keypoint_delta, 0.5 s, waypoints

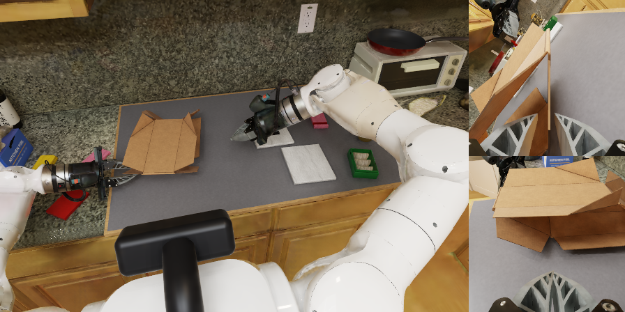R 4 554 645, -83 55 3, 4 0 100, 0. L -284 620 583, 92 22 31, 2 80 -60, 16. Camera 735, 0 69 72, 100 0 0

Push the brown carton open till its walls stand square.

R500500500500500500500500500 L543508510504490495504498490
